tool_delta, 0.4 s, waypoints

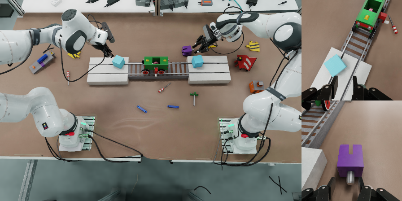R 311 1118 840, -69 71 -13, -17 1 99, 47. L -258 894 649, 28 95 13, 42 0 -91, 31. Camera 1157, -2 93 36, 100 2 0

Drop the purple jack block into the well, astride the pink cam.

R497506521500501500499 L500500500500500500499
